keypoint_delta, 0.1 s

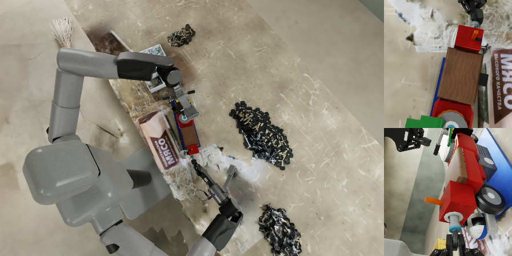R 22 934 61, -61 15 78, 33 94 8, 6. L -30 866 291, 17 94 -28, -87 1 -50, 0. Camera 1046, 1 97 24, 100 -1 0

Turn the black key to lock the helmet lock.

R500500500502506501498494499 L500500500
